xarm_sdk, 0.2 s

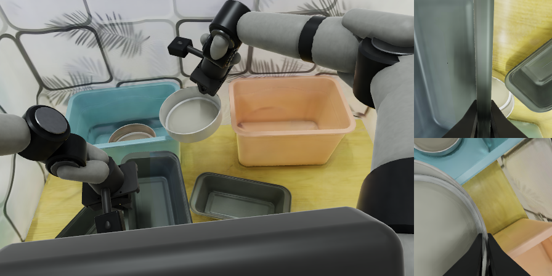R 553 -46 272, 32 25 -91, 81 -57 12, 4. L 289 138 214, 1 -13 -99, -12 98 -13, 9. Camera -48 -10 790, 65 -4 -76, -10 -99 -3
right.set_servo_cartesian([553.4, -46.1, 272.1, 172.3, -22.7, 58.2])
right.set_gripper_position(37)
left.set_servo_cartesian([289.0, 138.2, 214.4, -172.3, -0.1, -173.2])
left.set_gripper_position(82)

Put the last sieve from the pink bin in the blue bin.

right.set_servo_cartesian([561.8, 39.0, 265.4, 170.0, -26.2, 61.1])
right.set_gripper_position(0)
left.set_servo_cartesian([289.1, 138.2, 214.4, -172.2, -0.1, -173.2])
left.set_gripper_position(0)
